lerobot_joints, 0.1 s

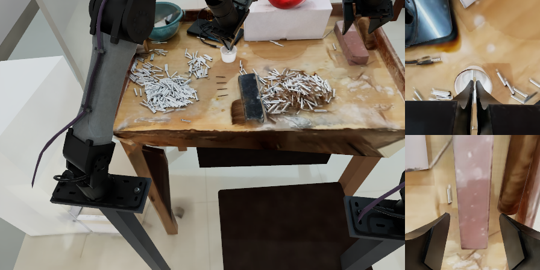R joints 1 138 125 -50 -2 -4, 548 -295 67, 46 5 -89, 9 -100 -1, 67. L joints -27 132 108 -35 0 5, 484 64 47, 47 -24 -85, -52 -85 -5, 3. Camera -253 2 559, 60 15 -79, 14 -99 -8
{"right_j1.pos": 1.1, "right_j2.pos": 137.9, "right_j3.pos": 124.7, "right_j4.pos": -49.6, "right_j5.pos": -2.1, "right_j6.pos": -3.7, "right_grip.pos": 77, "left_j1.pos": -27.1, "left_j2.pos": 131.6, "left_j3.pos": 108.2, "left_j4.pos": -34.6, "left_j5.pos": -0.1, "left_j6.pos": 4.8, "left_grip.pos": 3}

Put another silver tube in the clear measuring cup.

{"right_j1.pos": 1.1, "right_j2.pos": 137.9, "right_j3.pos": 124.7, "right_j4.pos": -49.6, "right_j5.pos": -2.1, "right_j6.pos": -3.7, "right_grip.pos": 78, "left_j1.pos": -27.2, "left_j2.pos": 131.4, "left_j3.pos": 108.4, "left_j4.pos": -34.6, "left_j5.pos": -0.1, "left_j6.pos": 4.7, "left_grip.pos": 0}
